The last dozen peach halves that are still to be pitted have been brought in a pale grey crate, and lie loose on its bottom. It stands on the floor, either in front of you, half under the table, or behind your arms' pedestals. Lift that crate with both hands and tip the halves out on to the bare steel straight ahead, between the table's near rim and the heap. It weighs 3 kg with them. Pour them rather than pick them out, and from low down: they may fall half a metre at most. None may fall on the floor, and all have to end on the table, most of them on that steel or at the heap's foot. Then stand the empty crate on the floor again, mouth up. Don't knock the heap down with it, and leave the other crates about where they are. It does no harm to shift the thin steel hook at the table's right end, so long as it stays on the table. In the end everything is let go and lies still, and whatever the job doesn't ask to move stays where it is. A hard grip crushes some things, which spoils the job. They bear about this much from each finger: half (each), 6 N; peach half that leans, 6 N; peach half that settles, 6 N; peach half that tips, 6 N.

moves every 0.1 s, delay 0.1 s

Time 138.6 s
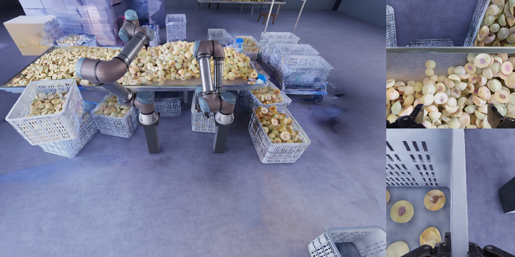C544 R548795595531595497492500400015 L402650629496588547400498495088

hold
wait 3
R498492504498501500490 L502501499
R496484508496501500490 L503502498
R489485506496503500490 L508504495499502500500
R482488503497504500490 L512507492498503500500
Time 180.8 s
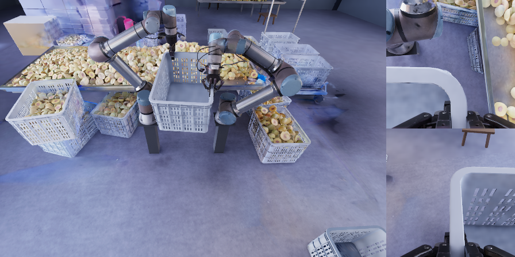C544 R534656475497589454400500507015 L470647580502599512507488599015

R533519438487488501490 L486566407486488502490
R538524441490488500490 L491563405488488502490
R542528443491487500490 L494561405490487501490
R543532448493487500490 L496557409492487501490
R542535452495487500490 L497555412494487501490
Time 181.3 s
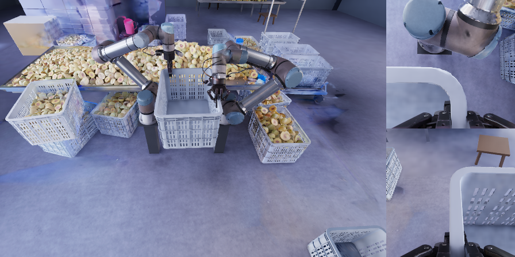C544 R544662457503582443400500495016 L467667552501600499495501600015

R541540457496487500490 L496553415495487501490
R540543460497487500490 L496553418497487500490
R540551463498486500490 L493556417498486500490
R539557465499485500490 L492559415499485500490
R537565468500484500490 L489564415500484500490
